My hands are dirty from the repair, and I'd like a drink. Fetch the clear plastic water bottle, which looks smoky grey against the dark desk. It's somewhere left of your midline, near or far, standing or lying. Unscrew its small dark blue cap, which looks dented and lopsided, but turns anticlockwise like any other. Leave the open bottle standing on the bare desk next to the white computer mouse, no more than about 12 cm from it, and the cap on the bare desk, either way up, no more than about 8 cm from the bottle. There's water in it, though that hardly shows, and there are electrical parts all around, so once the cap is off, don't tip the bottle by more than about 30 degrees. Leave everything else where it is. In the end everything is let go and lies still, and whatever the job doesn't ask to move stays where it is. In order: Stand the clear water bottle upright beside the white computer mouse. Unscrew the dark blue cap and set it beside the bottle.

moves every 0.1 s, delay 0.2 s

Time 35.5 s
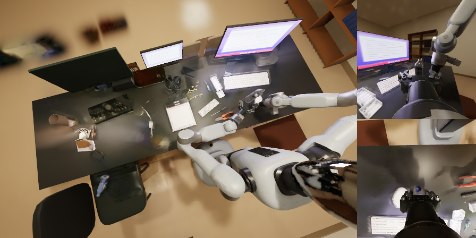C578 R668776338490598519403495475042e720628299 L644731337568510573573499432088e507701256

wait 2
R501491498
R502483496
R503475493
R504470490
R504464487
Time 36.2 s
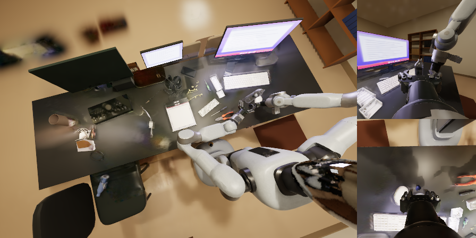C578 R669770337491598520403496475045e723624294 L644731337568510573573499432088e507701256

R505461484
R505461483
R505461483e519485458
R503477489e513493474
R499492496
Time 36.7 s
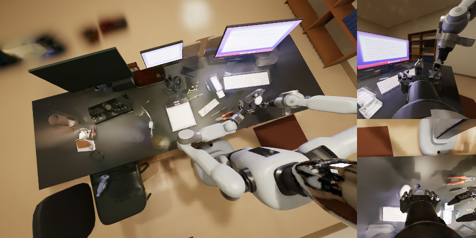C578 R672751330491598519403496475045e730616280 L644731337568510573573499432088e507701256

R500500497
R500501498
R500501498
R500501498
R500501498
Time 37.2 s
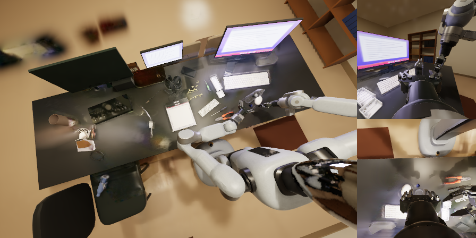C578 R672748329490598520403496475045e732614275 L644731337568510573573499432088e507701256

hold
hold
hold
hold
hold
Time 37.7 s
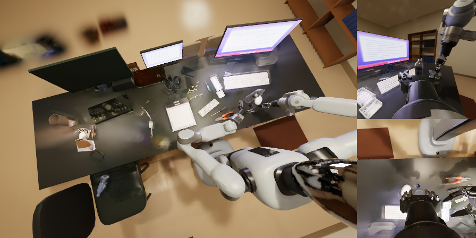C578 R672749329490598520403495475045e733615275 L644731337568510573573499432088e507701256

hold
hold
hold
hold
hold
